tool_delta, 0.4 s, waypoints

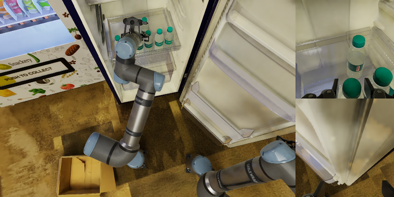R 528 763 66, 5 87 49, 99 0 -10, 87. L -90 808 611, 8 69 72, 99 2 -12, 43. Camera 1490, -4 95 30, 100 5 0

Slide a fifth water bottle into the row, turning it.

R500500500500500500501 L504492467521500482499
